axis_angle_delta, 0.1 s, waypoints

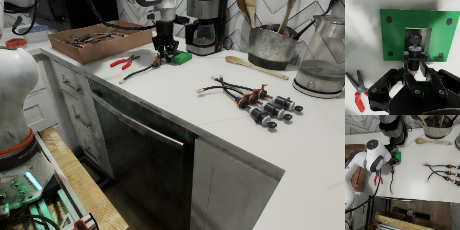R 651 138 20, -1 0 -100, 17 -99 -1, 34. Camera 37 -607 392, 54 61 -58, 75 -67 -2

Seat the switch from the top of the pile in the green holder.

position: -0.2 0.1 0.5; rotation: 0.67 -0.65 0.36 0.3; gripper: 4.6
